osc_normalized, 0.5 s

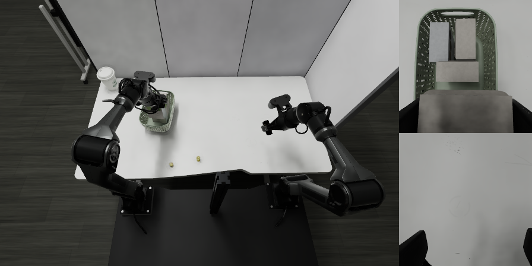R 231 -262 207, 40 13 -91, 32 -95 0, 88. L 354 230 215, 42 -6 -91, -16 -99 -1, 74. Camera -197 49 934, 48 -1 -88, -3 -100 -1

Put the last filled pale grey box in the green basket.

[0.000, 0.000, 0.000, 0.000, 0.000, 0.000, -0.78, -0.009, 0.098, -0.015, -0.003, 0.007, 0.016, -0.42]
